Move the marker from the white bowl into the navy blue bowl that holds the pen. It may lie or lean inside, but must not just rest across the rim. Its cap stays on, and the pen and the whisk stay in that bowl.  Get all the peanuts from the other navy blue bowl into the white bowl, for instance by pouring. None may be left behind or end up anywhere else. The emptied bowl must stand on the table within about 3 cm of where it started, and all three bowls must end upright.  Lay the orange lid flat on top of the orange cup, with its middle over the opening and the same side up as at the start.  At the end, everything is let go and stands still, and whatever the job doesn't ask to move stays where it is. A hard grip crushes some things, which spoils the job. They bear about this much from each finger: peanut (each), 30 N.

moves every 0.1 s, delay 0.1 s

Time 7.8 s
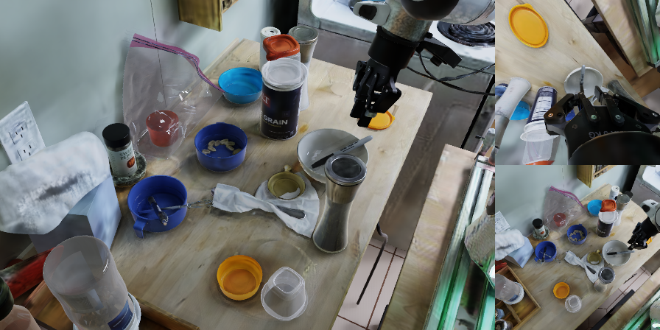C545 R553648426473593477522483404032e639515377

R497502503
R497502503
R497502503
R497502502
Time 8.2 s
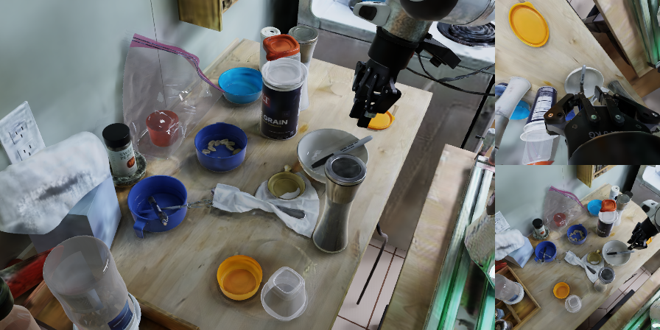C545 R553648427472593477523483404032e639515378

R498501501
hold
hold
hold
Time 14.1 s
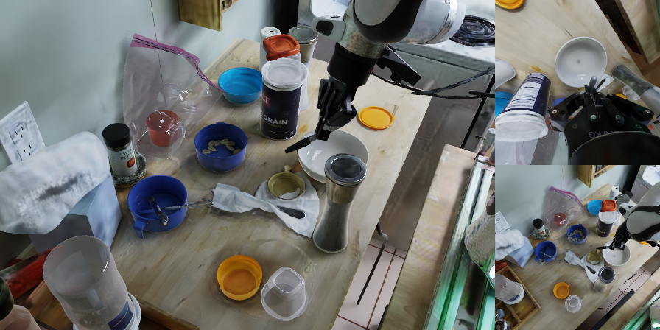C545 R532650417474594479515483403011e622512383

R464497492503508496490
R463498493504509496490
R460498493504511495490
R454496491504512495490
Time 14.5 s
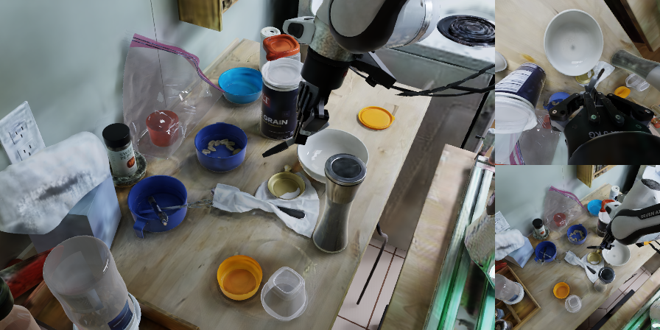C545 R521649413477596482508483402011e614511382

R462497493504509496490
R461499492504510496490
R461499492504511495490
R456498490505513494490
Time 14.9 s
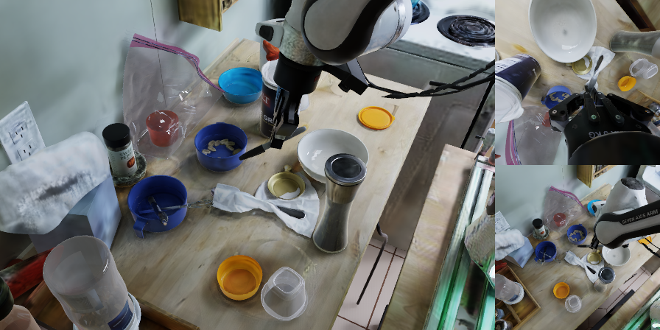C545 R510648409480597485498485401011e605511381

R465498493505510495490
R463499490504510494490
R462500489504512493490
R456499488504514492490
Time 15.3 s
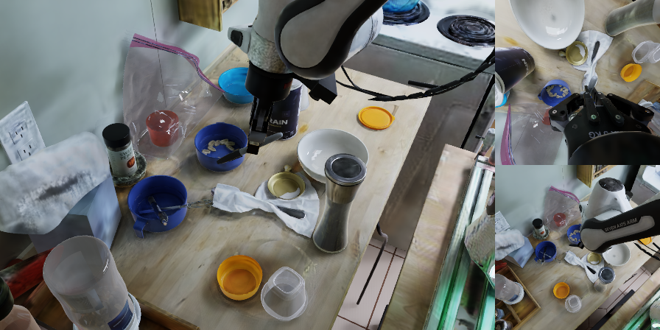C545 R500648405484598490488488401011e597513379

R464499491504511494490
R462500490504511494490
R462500490505513493490
R460499490505514493490
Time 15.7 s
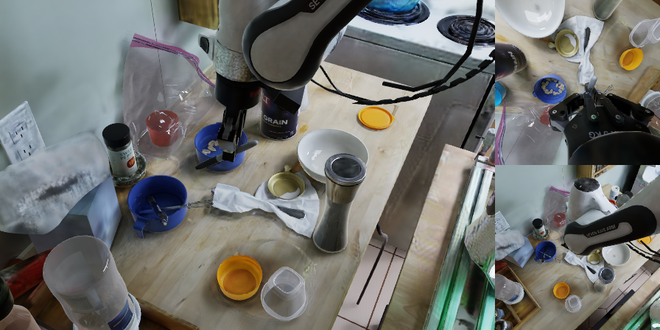C545 R490648400490599493477491403011e588515377

R465498492504511494490
R469499494504510495490
R473499496504509495490
R476498498504509496490
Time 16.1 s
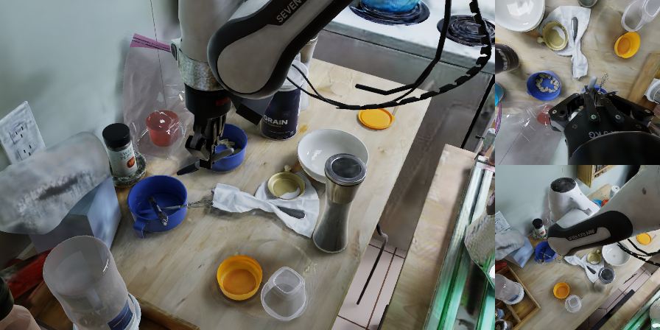C545 R481648397495600495467494406011e580518375

R479497498504508496490
R482497499504507497490
R485497500504506498490
R489497502504505498490
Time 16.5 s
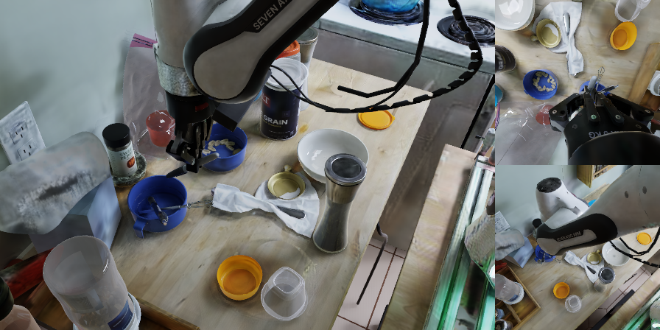C545 R476649395498600497462496408011e576520374

R490496502503504498490
R490496501503504498490
R488495501503505498490
R489495501504505499490
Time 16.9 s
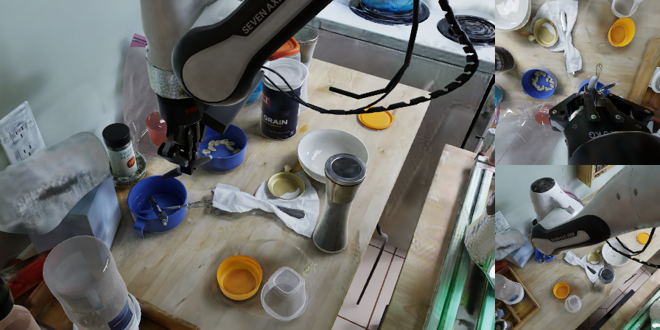C545 R474649394500600497459497409011e573521374

R492496502504504499490e497502504
R495496503503503500490e499501504
R497496504503502500490
R497495507502502500490
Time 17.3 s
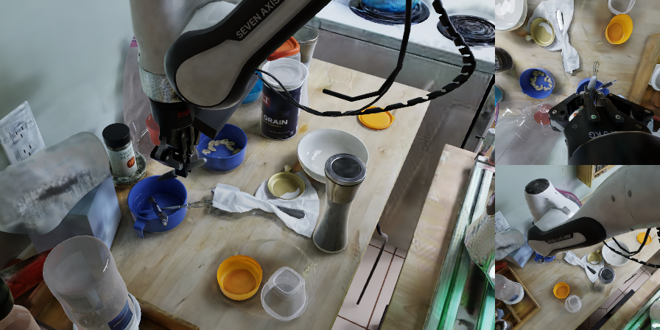C545 R473649393500600498458498409011e572522374

R497494507502502500490
R498495505
R499496503
hold
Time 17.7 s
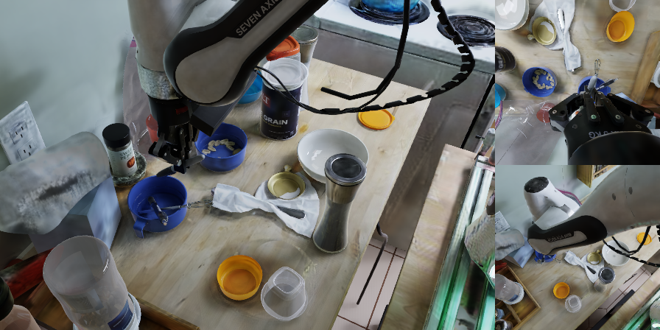C545 R472648395500600500457500410011e572522374

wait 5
R500505500
R500510500
R499520500
R498528500
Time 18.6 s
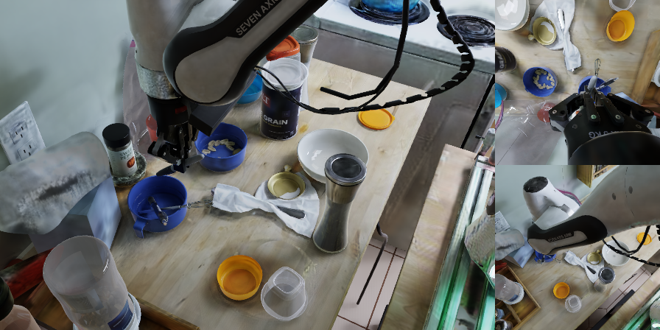C545 R472649395501600500456500410011e571522374

R496532500
R494529500
R492525500
R491521500499500502490
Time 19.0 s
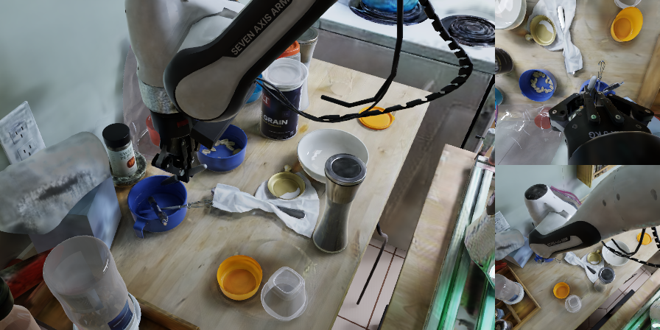C545 R473656395503600501457502410011e568524374

R491517500
R490516500
R489515499498500503490
R489513499498500503490
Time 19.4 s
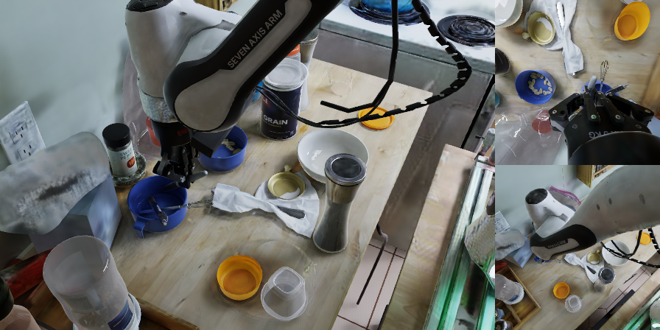C545 R473659395504600501457503410011e566526374

R489513499498500503490
R490512500498500503490
R490511500498500503490
R491509500499500503490
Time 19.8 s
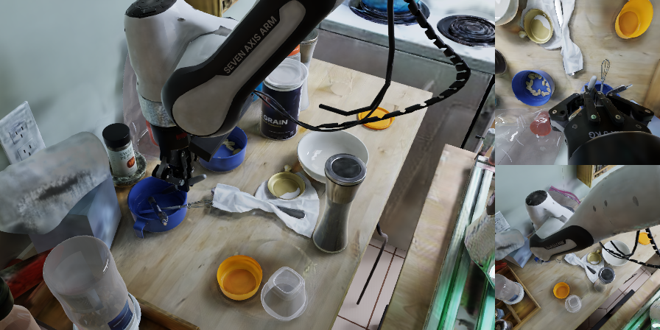C545 R472661395504600501456502410011e565527374

R491507499499499503490
R491506499499499503490
R491506499499499503490
R492506499499499503490
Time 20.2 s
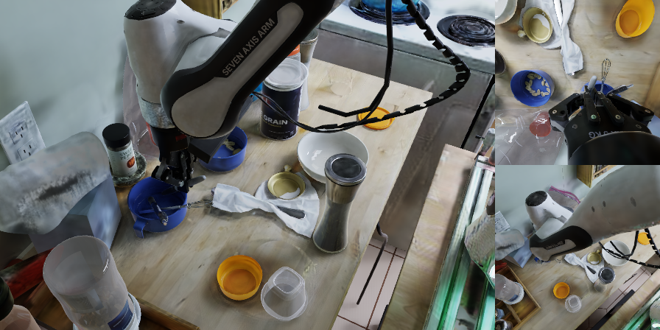C545 R472661395504600501456502410011e564527374

R493506499
R496504499
R497502500
hold
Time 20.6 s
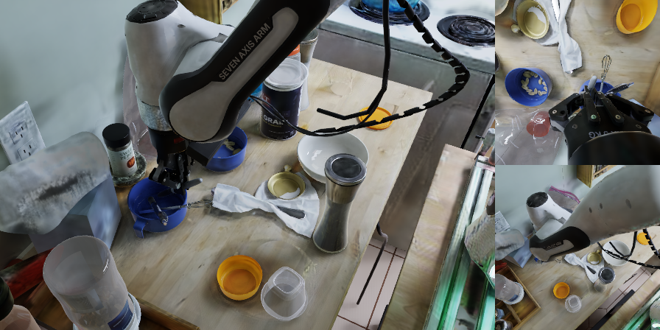C545 R470663395502600500456501410011e563528374

hold
hold
hold
hold
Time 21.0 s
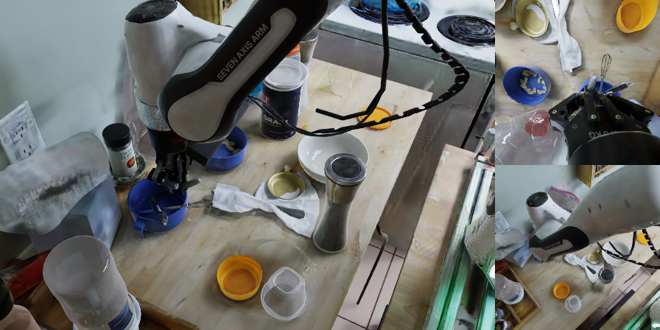C545 R469663395501600500457500410011e563528374

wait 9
R502499499
R502499499
R502499499500500500524
R502499499500500500524
R502499499500500500523
R502499499500500500514
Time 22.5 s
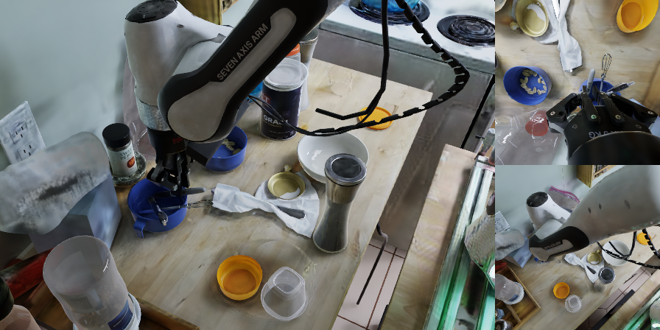C545 R469663395501600500457500410031e563528374

hold
hold
hold
hold
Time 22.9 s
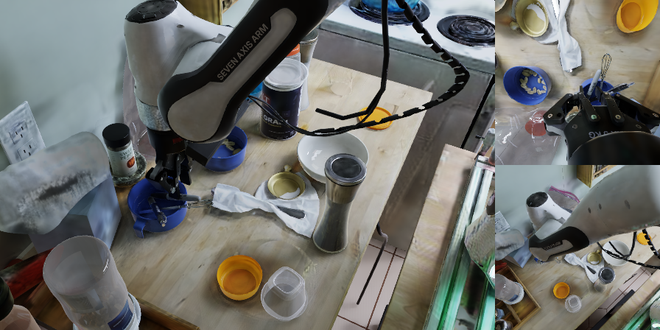C545 R470663395501600500457500410035e563528374

hold
hold
hold
hold
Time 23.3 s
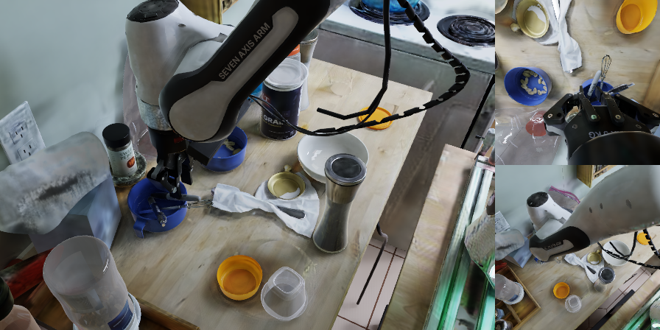C545 R470663395501600500457500410035e563528374

R499496500
R499491501
R498482502500502500500
R498474502501503501500
R498475506503507502500
R498478509506511503500
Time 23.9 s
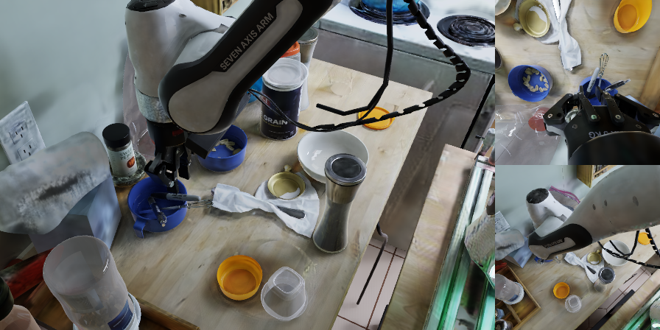C545 R468657395499600500455499410035e566526374

R505486516509516505500
R511494521512520506500
R518495525513522508500
R524493527513523510500
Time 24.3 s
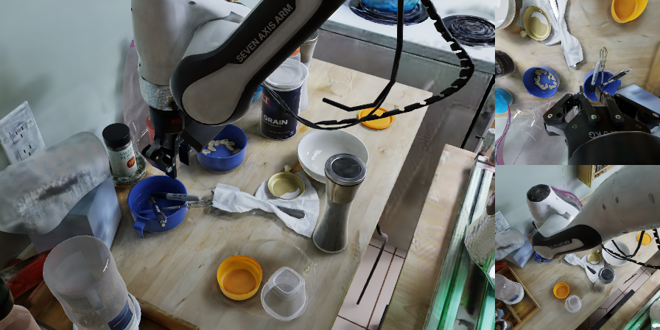C545 R470654401495599510441505420035e570523373

R528490528513523511500
R531487528513523511500
R532487527512523511500
R531489526512523512500
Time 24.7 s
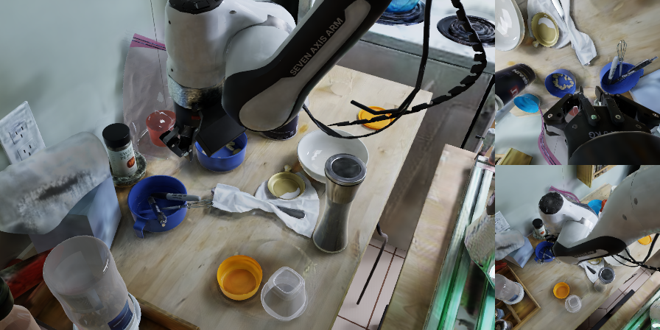C545 R479651411490596526424510436035e577519372

R531494527512523512500
R530499528512522513500
R528503528511521512500
R524504525510519511500
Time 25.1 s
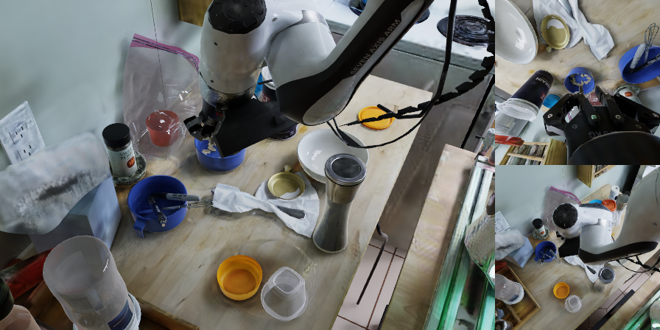C545 R489650420488590541411509456035e582517374

R519503522508516510500
R509501514506510507500
R506500513505508506500
R504499512505507506500
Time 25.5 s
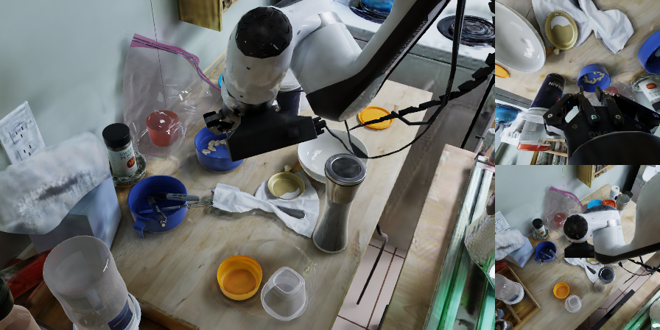C545 R496652425489587548405505469035e584516375

R504499513505507505500
R504499513505507505500
R503498512505506504500
R502498511505505503500
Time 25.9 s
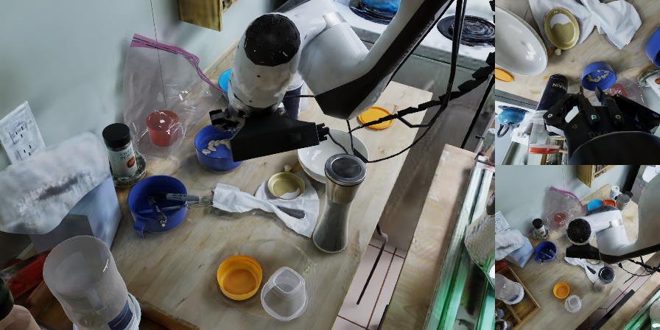C545 R498653427489585551403502475035e584516375

R502498511505504503500
R502498512505504503500
R502498512505504502500
R500497511505503502500
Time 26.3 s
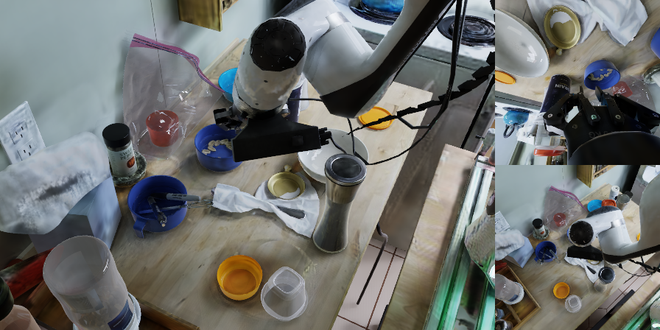C545 R500654428489584553402500478035e584516375

R498496509504502501500
R497496508504502501500
R497496507504501501500
R497496507504501501500
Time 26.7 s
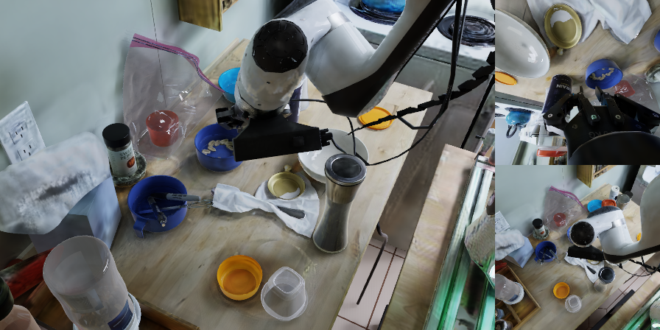C545 R500654429489584553402500480035e584516375

R497496507504501501500
R496496506503501500500
R496496505
R495497504
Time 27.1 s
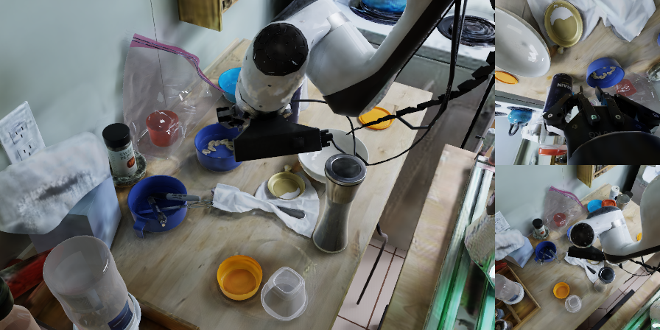C545 R501653430489583555402500480035e584516375

R496498502
R497500501
hold
hold
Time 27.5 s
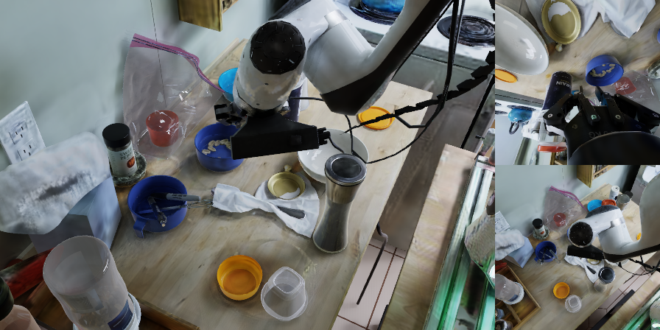C545 R500652430489582556402500481035e584516375

hold
hold
hold
hold
hold
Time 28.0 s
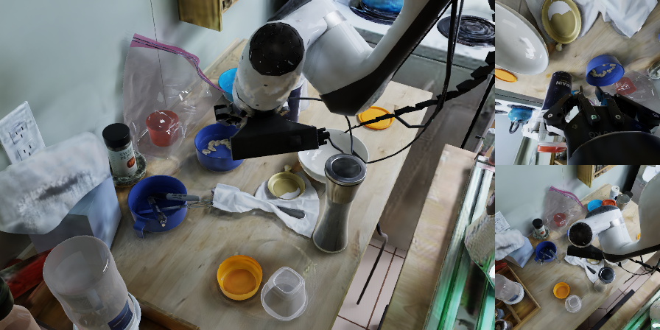C545 R500653431489582556402501481035e584516375

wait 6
R500506502
R500511504
R499522507
R498529510
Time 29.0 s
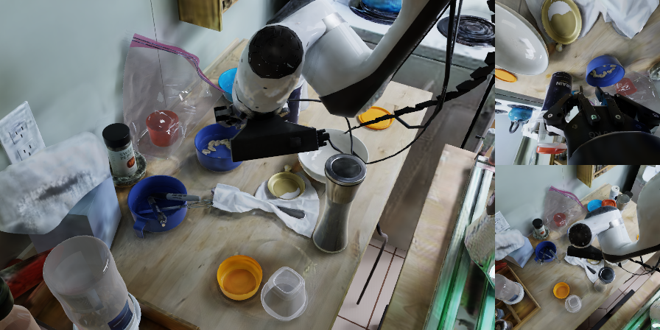C545 R500654431490582556402501481035e581517374

R497532512
R496527512
R495523510
R495519509
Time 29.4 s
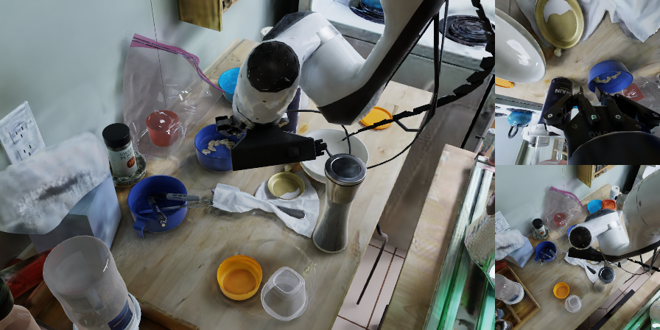C545 R500662433491582556402502482035e574521371

R495516507
R496514507
R496513506
R497512506
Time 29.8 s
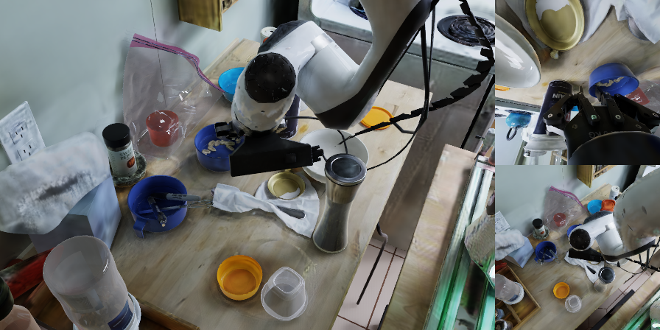C545 R500666434491582557402502482035e569524369

R497511505
R497510505
R497507504
R497505503
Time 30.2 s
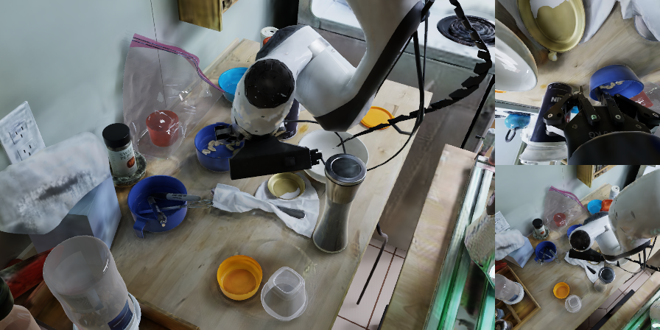C545 R499669435491582557402502482035e566526368

R497503502
R498502501
R498501501
R498501501
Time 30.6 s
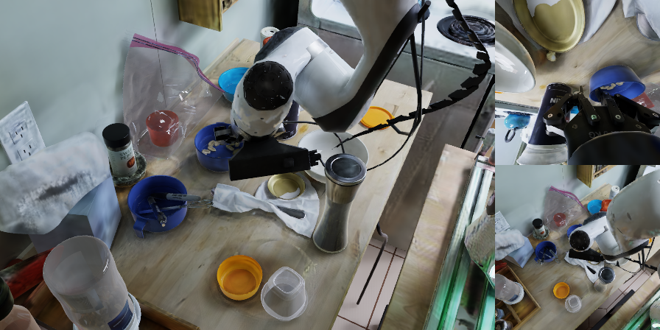C545 R499669436491582557402502481035e565527368

hold
hold
hold
hold
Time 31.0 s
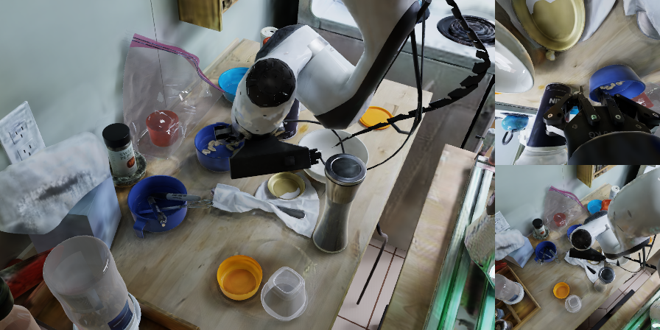C545 R499670436489582556402501481035e565527369

hold
hold
hold
hold
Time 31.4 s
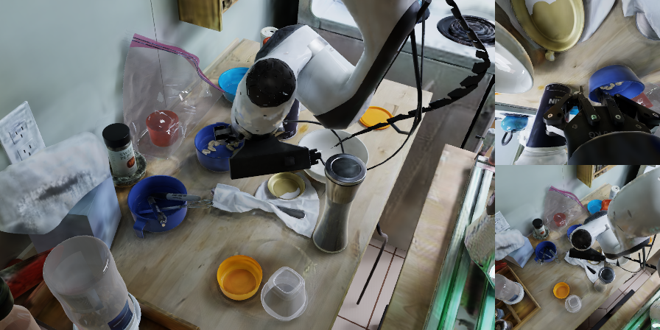C545 R499670436489582556402500480035e565527369

hold
R501500500500500500464
R501500500500500500464
R501500500500500500468
R501500500500500500479
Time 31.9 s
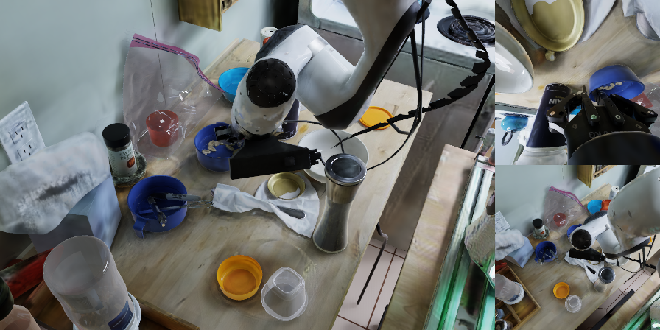C545 R499670436489582556402500480011e565527369

R501500500500500500489
R502500500500500500494
R502500500501500500494
R502500500500500500494
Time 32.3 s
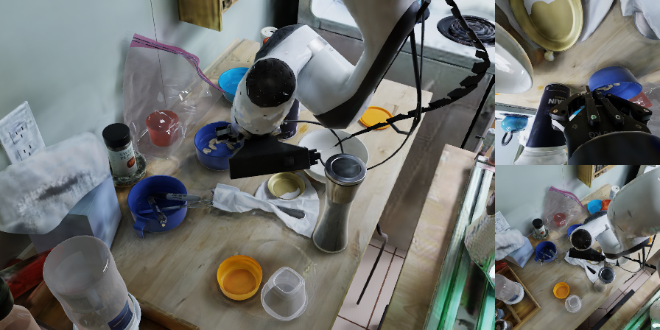C545 R498670436489582556402500481006e565527369

hold
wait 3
R502496500
R502492500
R503483497499502499494
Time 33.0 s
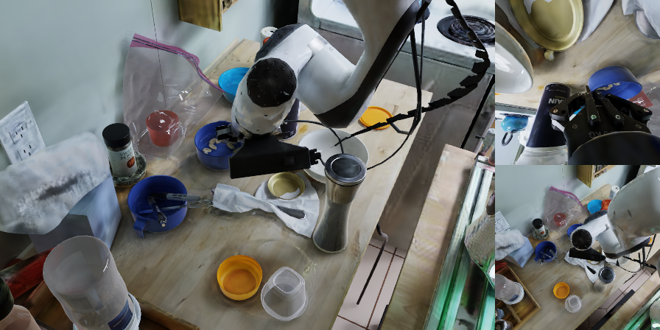C545 R498669436489582556402500481006e565526369

R505475494497504499494
R510468489494509499494
R515465483490514499495
R520467476486518498495
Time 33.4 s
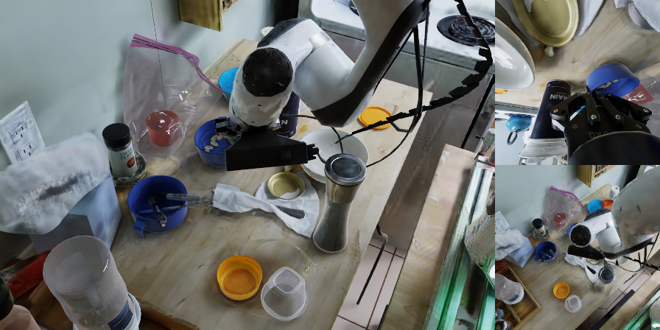C545 R499664436492583555401498489005e570523371

R524470472484520498495
R526473471482521498495
R527474472482521498495
R527475472481521498495
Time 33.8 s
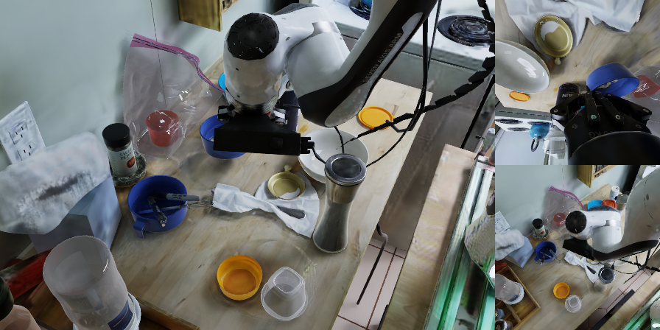C545 R504658430503590543401498512005e580518374

R526475471481521498495
R526475470480521498495
R525475469480521499495
R524475468480521499495
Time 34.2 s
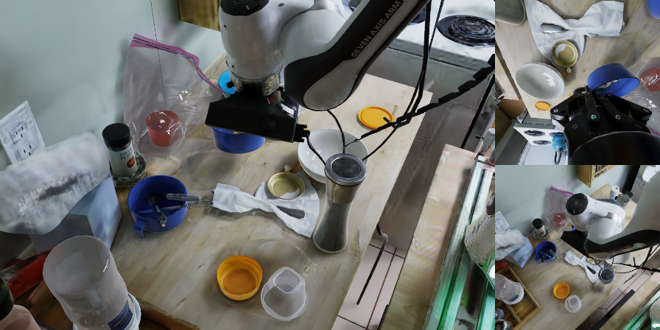C545 R510653425512596527406502535005e588515378

R524474467480521499495
R524475467480521499495
R523475467480522500495
R524478467480522500495
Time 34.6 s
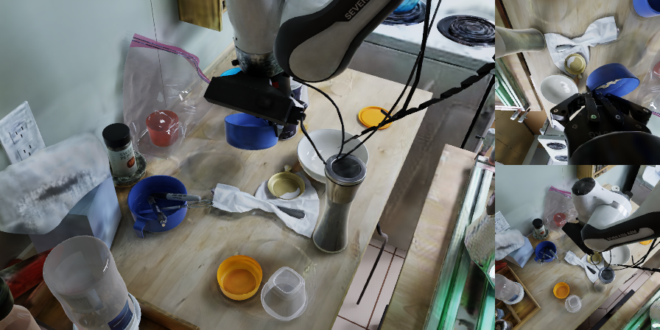C545 R515649419516598509416509554005e595513381

R526480467480523500495
R528484467480524500495
R529486467480524501495
R529488466480525501495
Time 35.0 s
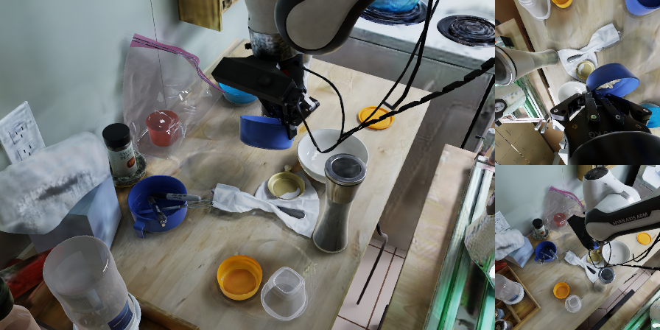C545 R522646413516598490431519570005e602512383

R529488466480525501495
R527488466481523501495
R524487468482520501495
R520487471484517502495
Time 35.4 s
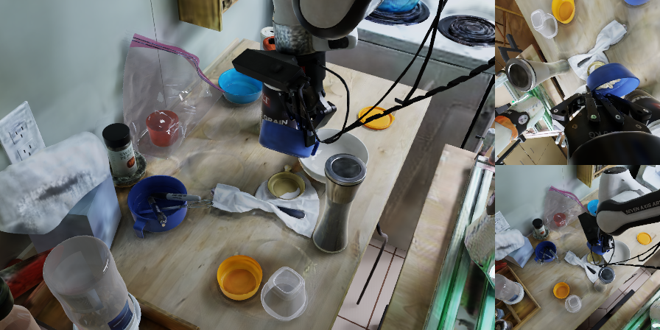C545 R529646407511596473448529580005e609512386

R513487475487512502495
R510486477489510502495
R508487479490509501495
R508487480490509501495
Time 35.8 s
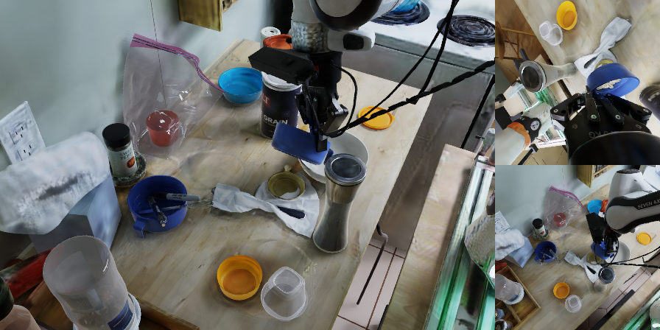C545 R533646404507593465457535583005e615512388

R508487480489509501495
R507487482490508501495
R507487482490508502495
R506487483491507502495
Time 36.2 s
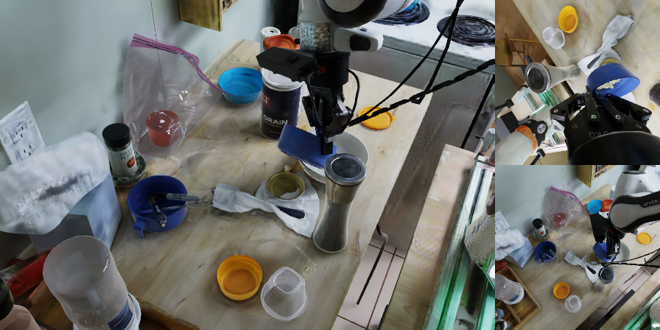C545 R535646402505592460463539585005e618512388

R505487484492505502495
R503487485493504502495
R501488486494503502495
R500488487494502502495
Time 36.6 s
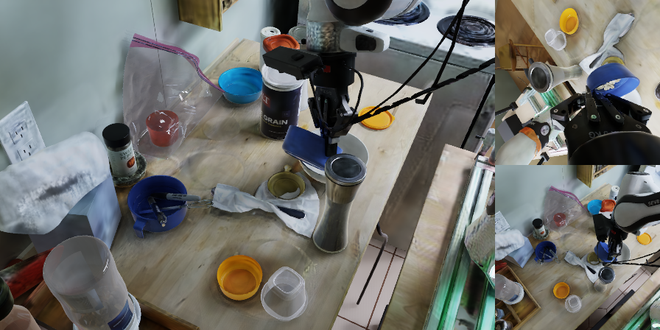C545 R536646401503591458466540585005e620512389

R499488488494502502495
R499489489495502502495
R500490491495501501495
R500492493497500501495
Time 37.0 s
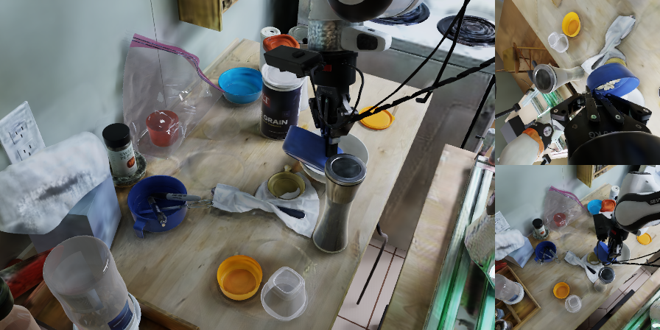C545 R536644399502589455467543584005e622512389

R500495496
R500499498
hold
R500502500
